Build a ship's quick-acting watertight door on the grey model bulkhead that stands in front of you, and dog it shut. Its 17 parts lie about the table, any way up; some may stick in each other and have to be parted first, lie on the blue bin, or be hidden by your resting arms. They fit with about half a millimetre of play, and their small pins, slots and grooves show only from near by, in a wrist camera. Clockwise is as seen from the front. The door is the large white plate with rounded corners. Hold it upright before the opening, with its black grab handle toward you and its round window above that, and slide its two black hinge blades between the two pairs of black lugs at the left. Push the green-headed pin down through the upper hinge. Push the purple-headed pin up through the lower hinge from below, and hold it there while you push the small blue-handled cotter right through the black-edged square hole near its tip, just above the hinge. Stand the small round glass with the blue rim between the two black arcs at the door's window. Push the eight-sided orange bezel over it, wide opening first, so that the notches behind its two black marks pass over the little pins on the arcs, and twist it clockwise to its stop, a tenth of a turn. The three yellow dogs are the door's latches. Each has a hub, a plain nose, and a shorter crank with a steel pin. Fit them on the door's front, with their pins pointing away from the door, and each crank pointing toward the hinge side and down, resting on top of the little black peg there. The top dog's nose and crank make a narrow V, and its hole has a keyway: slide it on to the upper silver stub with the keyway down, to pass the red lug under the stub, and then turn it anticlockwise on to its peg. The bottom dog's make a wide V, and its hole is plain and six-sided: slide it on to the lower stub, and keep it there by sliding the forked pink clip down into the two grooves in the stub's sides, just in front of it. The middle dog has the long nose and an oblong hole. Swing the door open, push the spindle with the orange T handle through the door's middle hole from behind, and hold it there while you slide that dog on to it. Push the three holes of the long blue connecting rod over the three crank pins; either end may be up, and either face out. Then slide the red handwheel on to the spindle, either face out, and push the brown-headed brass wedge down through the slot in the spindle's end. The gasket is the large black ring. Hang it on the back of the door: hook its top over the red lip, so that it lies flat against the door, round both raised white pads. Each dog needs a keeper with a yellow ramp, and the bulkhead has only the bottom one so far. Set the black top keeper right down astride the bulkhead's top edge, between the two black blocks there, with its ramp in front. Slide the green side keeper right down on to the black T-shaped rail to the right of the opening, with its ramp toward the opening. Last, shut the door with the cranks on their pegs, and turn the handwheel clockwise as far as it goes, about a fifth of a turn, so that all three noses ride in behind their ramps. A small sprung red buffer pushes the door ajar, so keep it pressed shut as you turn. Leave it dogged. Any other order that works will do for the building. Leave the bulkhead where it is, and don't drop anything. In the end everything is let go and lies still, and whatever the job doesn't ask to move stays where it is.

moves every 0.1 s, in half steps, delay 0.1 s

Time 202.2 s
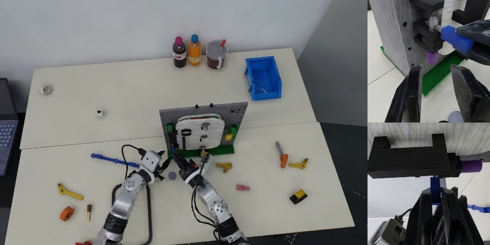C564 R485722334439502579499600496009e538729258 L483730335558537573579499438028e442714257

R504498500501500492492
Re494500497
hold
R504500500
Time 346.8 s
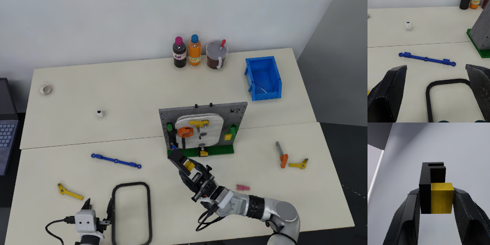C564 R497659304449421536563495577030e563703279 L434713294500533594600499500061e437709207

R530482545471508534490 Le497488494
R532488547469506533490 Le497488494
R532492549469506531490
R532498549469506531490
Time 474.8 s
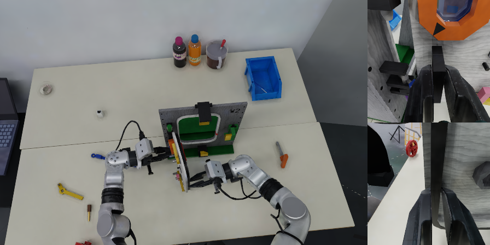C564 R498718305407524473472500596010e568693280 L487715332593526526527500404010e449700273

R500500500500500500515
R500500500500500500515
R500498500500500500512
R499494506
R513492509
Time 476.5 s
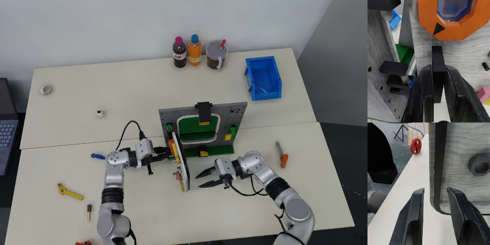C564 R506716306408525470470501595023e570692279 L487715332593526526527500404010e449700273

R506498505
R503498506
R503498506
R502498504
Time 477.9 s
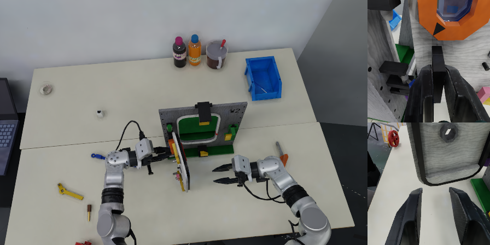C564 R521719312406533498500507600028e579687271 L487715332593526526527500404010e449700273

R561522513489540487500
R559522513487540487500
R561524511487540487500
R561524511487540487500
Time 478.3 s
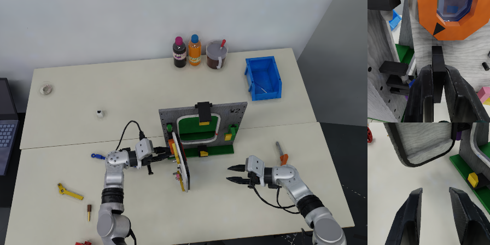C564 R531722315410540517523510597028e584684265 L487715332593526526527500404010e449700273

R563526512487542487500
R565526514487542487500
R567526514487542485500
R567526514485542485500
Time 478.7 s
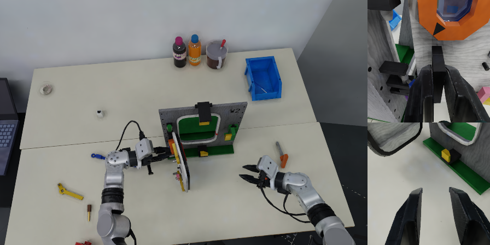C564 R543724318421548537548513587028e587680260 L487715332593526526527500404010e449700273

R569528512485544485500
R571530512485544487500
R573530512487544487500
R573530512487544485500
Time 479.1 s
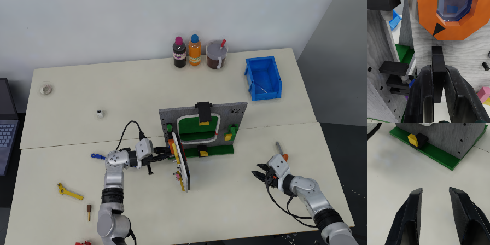C564 R557728322439558554572513568028e588677256 L487715332593526526527500404010e449700273

R575528513487544485500
R575528511485544485500
R575528513485544485500
R583526513487546483500
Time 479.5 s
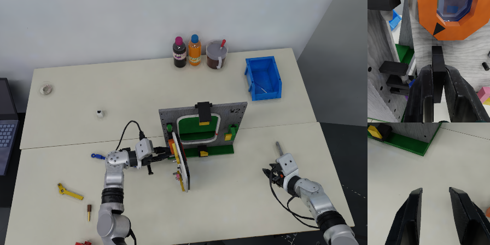C564 R566731324456565562586511550028e588676255 L487715332593526526527500404010e449700273

R558520507491530489500
R548518504491526491500
R546518506491526489500
R550518506491528489500
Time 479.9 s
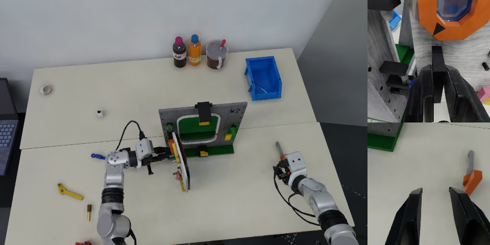C564 R577734326475571566595506530028e588676256 L487715332593526526527500404010e449700273

R536514503495520492500
R532512503495516493500
R528512502495514493500
R528512502495514493500e502514502
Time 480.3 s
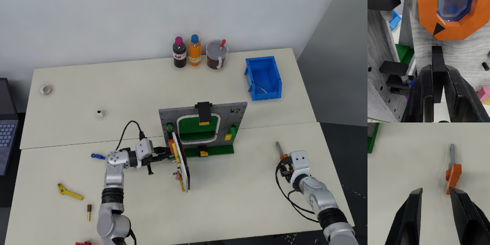C564 R581735327484573567598503520028e587677256 L487715332593526526527500404010e449700273

R526510500497512494500e502514500
R524506502497510494500
R521496510501510494500
R524504504497512494500
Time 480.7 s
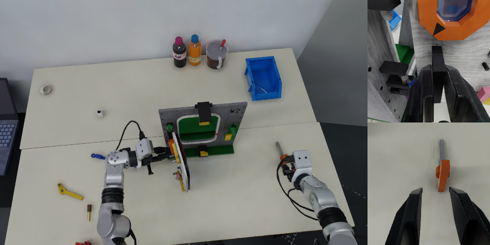C564 R585737327490574566599502513028e588679257 L487715332593526526527500404010e449700273

R520504502499508494500
R512504499498504496500
R508504499
R508504499
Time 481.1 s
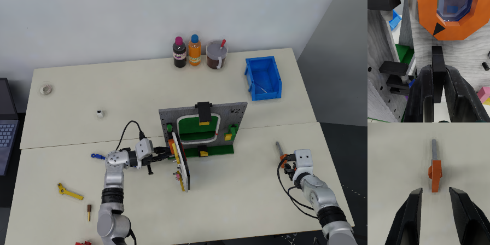C564 R587737328494575566600500509028e587679257 L487715332593526526527500404010e449700273

R508504499
R506504499
R504504498
R502504498
R504502498
hold
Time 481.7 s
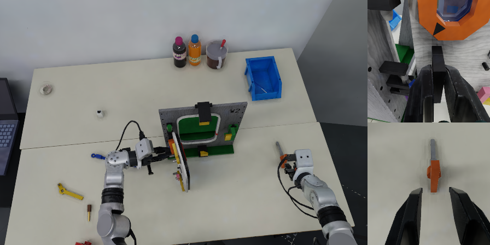C564 R587737328494575566600500509028e587679258 L487715332593526526527500404010e449700273

hold
hold
hold
R499516512
R498528524
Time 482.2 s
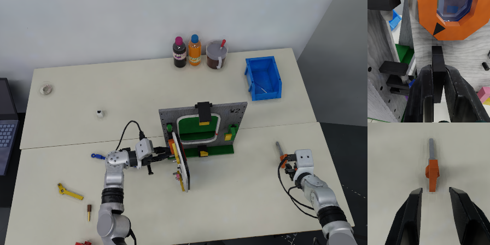C564 R587738328495575566600499509028e587680259 L487715332593526526527500404010e449700273

R502526524
R506518521
R504514520
R500512520500500500500
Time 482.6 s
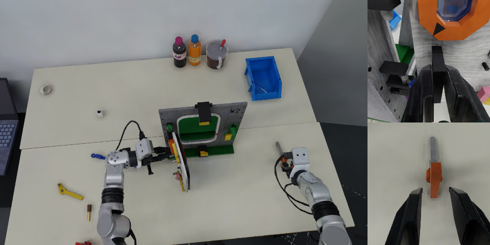C564 R587743332495576565600500509028e585684262 L487715332593526526527500404010e449700273

R500510518
R503508514
R501508510
R503506510
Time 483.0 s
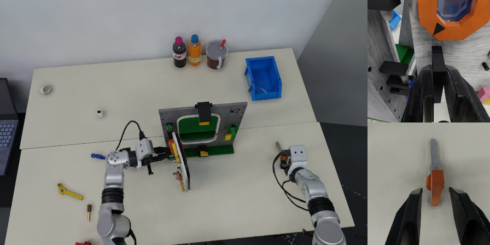C564 R587745334495576565600500508028e584687265 L487715332593526526527500404010e449700273

R505504512502500498500
R507502511
R503498508e498512500
R501496506e500508498
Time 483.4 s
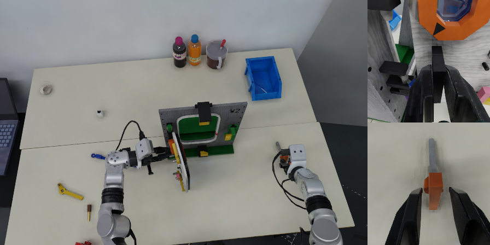C564 R587747336495576565600499508028e583688266 L487715332593526526527500404010e449700273

R497492506
R497492506
R496494504
R498496502
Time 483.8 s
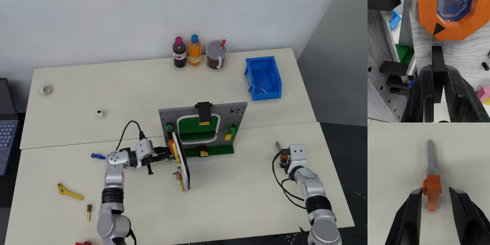C564 R587747336496576565600499508028e583689266 L487715332593526526527500404010e449700273

hold
hold
R500498502502500500473
R500498500502500500473
R500498500500500500486
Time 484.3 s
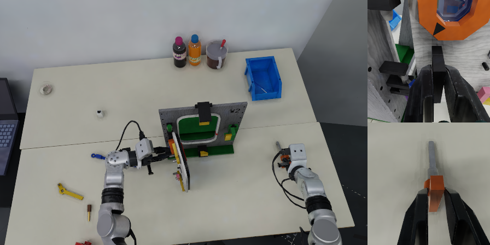C564 R587746336495575566600499509013e583689266 L487715332593526526527500404010e449700273

R502502498500502500491
R504500500500502500491
R500500500500500500491
hold
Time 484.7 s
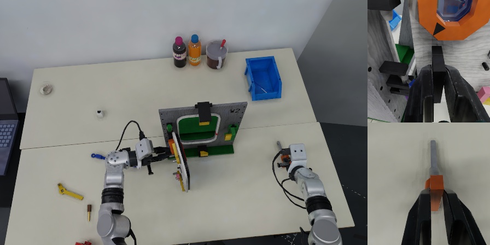C564 R588746336496575566600499508011e583689266 L487715332593526526527500404010e449700273

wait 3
R500486500
R500470500
R498460500
R498456502
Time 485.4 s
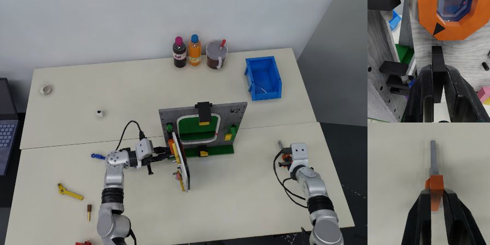C564 R589742336496575566600498508011e584687265 L487715332593526526527500404010e449700273

R494474501
R494488499
R498496500
R498496502
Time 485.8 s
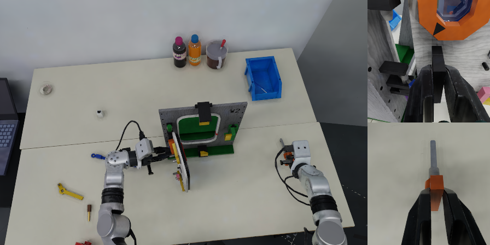C564 R588739336496576565600498508011e584685265 L487715332593526526527500404010e449700273

hold
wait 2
R488494497508486497491
R477490492517474493491
R461484490525464490491
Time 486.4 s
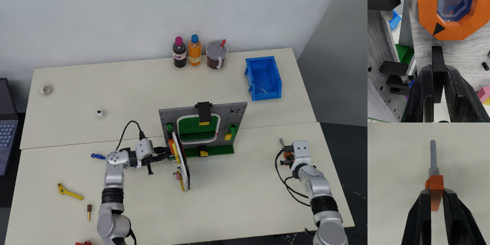C564 R587739335494573568599497513011e585684263 L487715332593526526527500404010e449700273

R446480493527460490491
R440474497527458490491
R442474495527458490491
R444476493527460490491
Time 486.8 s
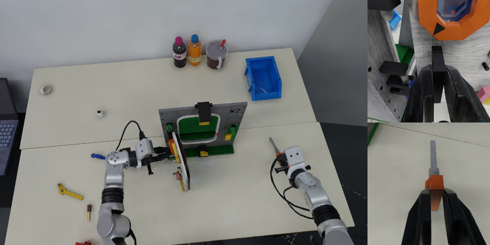C564 R579736334482564574594489532011e587683259 L487715332593526526527500404010e449700273

R447478491527460492491
R447478489527460490491
R447476489527460490491
R447476487527458490491
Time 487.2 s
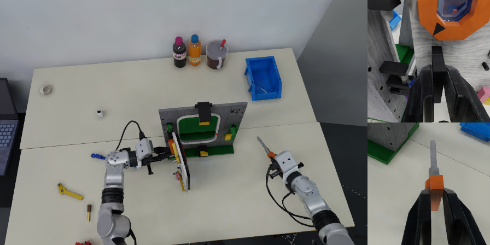C564 R570732333467553578584478550011e588683257 L487715332593526526527500404010e449700273

R447478487527460490491
R447480485527460490491
R445482485525460490491
R443484485525458492491
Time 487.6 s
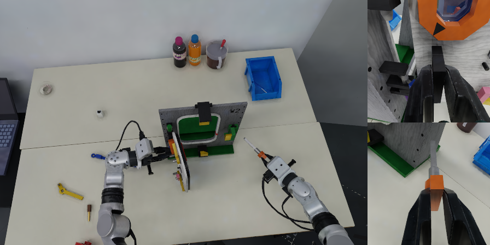C564 R559727331448542575565463566011e588684256 L487715332593526526527500404010e449700273

R447482485525460490491
R449480485527460490491
R449480485527460490491
R447478487527460492491
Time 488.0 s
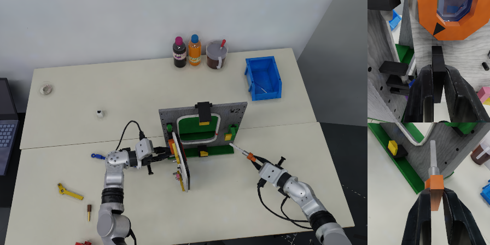C564 R550724329433534566546450573011e587687258 L487715332593526526527500404010e449700273

R451476488527462490491
R451476486527462490491
R451478486527462490491
R451478486527462492491
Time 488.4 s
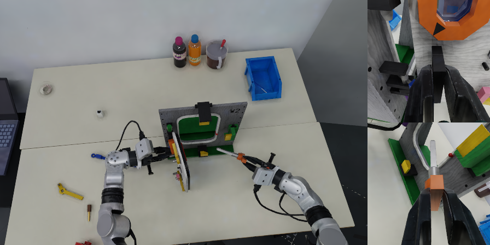C564 R541720327421529554526436572011e585689262 L487715332593526526527500404010e449700273

R453478486527462490491
R453478486527462490491
R453480486527462490491
R455482486525464492491
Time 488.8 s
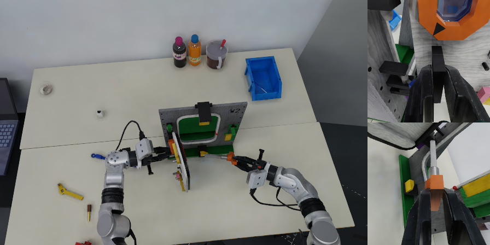C564 R533716325412526540508425566011e583692266 L487715332593526526527500404010e449700273

R463484489521468494491
R471486489516474495491
R483492492510486497491
R486494495508488497491
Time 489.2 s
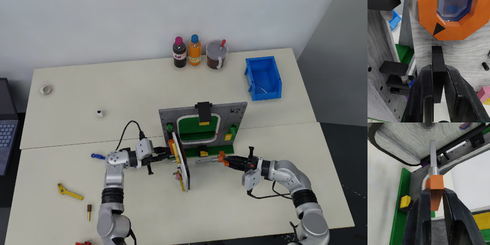C564 R527713324407525527494418557011e578694271 L487715332593526526527500404010e449700273

R484492495508488499491
R482490496510486499491
R484490495510488499491
R482492496508488499491
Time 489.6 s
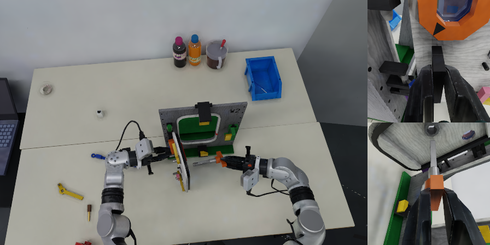C564 R524712323406526521488415552011e576694273 L487715332593526526527500404010e449700273

R482492494508488499491
R486494497506490501491
R494494497
R498496500
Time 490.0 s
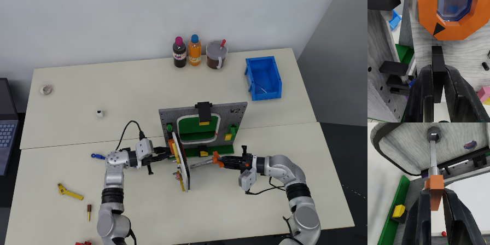C564 R522712322405527517484414548011e574695275 L487715332593526526527500404010e449700273

R496492500
R496494502
R494494499
R498496502
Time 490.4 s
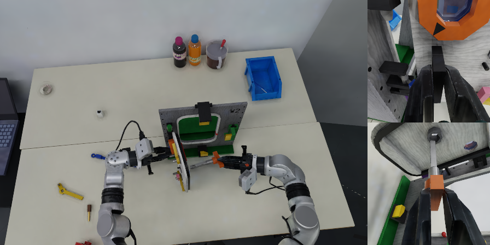C564 R522712322405526516484413547011e574695275 L487715332593526526527500404010e449700273

hold
hold
hold
hold
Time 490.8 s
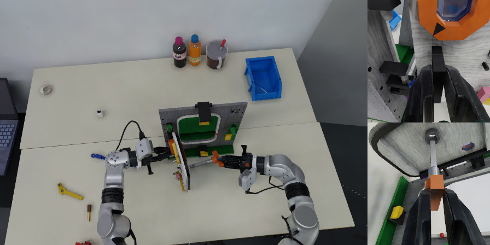C564 R522711323405526516485413547011e573695276 L487715332593526526527500404010e449700273

R494502497
R488502497498502500491
R488504499
R492504497
R498506498
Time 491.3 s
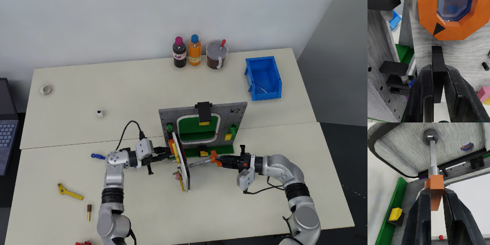C564 R520711323405525517486413548011e574694275 L487715332593526526527500404010e449700273

R502504498
R502504498
R502506500
R502504500
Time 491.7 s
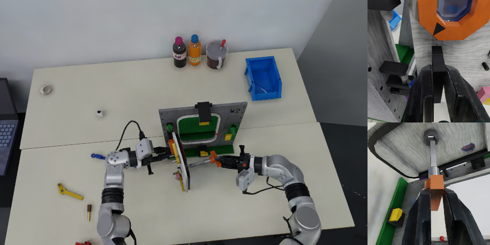C564 R520711322405526517485413548011e574694275 L487715332593526526527500404010e449700273

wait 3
R496500500
R492500497
R488500497
R486498495
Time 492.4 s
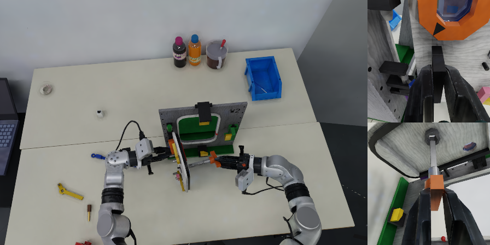C564 R520712322405526518485414548011e575694275 L487715332593526526527500404010e449700273

R490498497
R494498497
hold
hold
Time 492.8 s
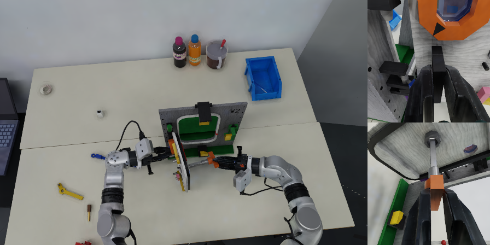C564 R518712322405526518485414548011e575694275 L487715332593526526527500404010e449700273

hold
hold
R490500497
R482500494
R477500492
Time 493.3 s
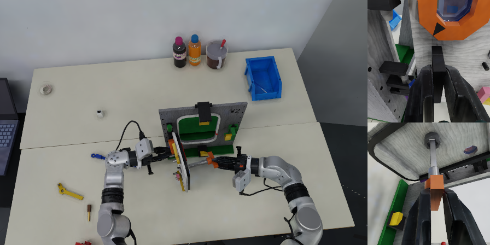C564 R517712322405526518485414548011e575694274 L487715332593526526527500404010e449700273

R475500492
R475500492
R475500492
R484500495
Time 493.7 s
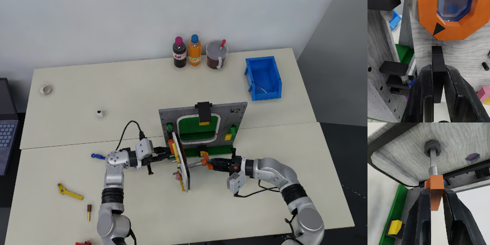C564 R513711320405526518485414548011e576693274 L487715332593526526527500404010e449700273

R484500495
R484500497
R482500494
R482498494
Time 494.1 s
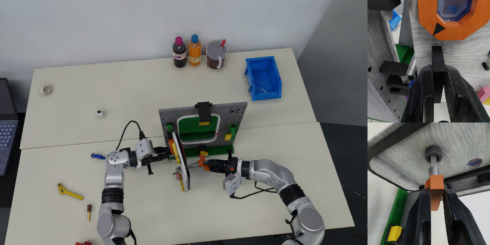C564 R511712320405526518485414548011e576693274 L487715332593526526527500404010e449700273

R482498494500498500491
R482498494
R488498497
R490498497
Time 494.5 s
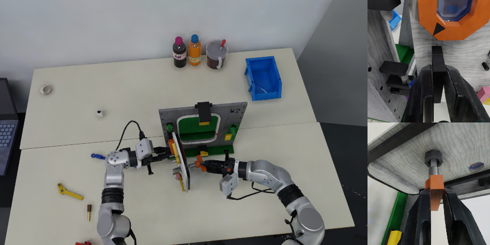C564 R508712319405526518485414549011e576693274 L487715332593526526527500404010e449700273

R494498497
R494498499
R494498497
R494498497
hold
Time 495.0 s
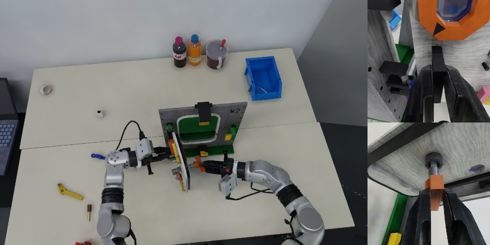C564 R508712319405526518485414548011e576693274 L487715332593526526527500404010e449700273

hold
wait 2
R494498499
R488498497
R490500497
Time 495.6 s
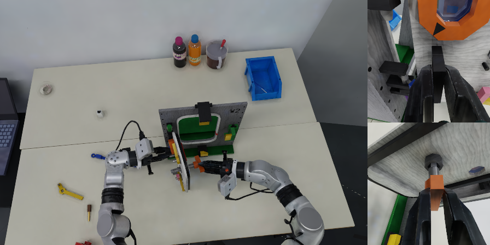C564 R506711318405526517485414548011e575693274 L487715332593526526527500404010e449700273

R494500499
hold
hold
hold
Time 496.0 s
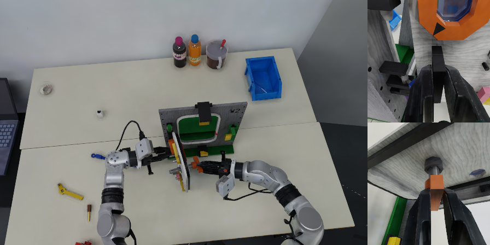C564 R506711318405526517485414548011e575693274 L487715332593526526527500404010e449700273

R502500500500500500506
hold
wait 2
R498498498502498502500
R493496493502496502500
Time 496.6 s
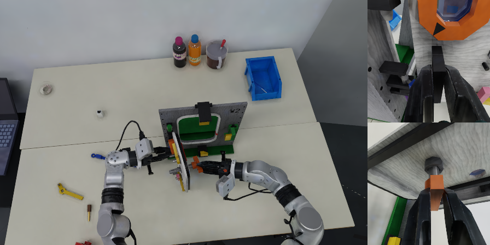C564 R506711318405526517485414548011e575693274 L487715332593526526527500404010e449700273

R493498493
R496498496
R496498496
R496498496
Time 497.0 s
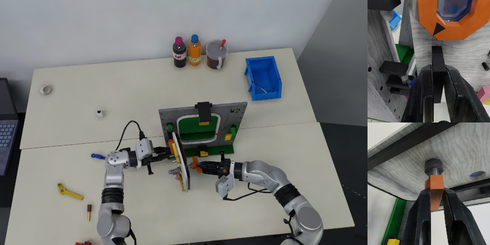C564 R505711318405526517485413547011e575693275 L487715332593526526527500404010e449700273

R498498496
R498498496
R498498496
R498498496
R498498496
R498498496
R498498496
R498498496
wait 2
R494498497
R488500499500500498500
R488500499
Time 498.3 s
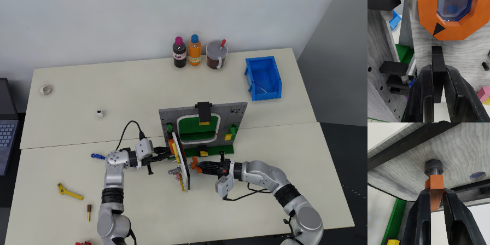C564 R505711318405526517485413547011e575693275 L487715332593526526527500404010e449700273

R492500499
R496500502
hold
hold
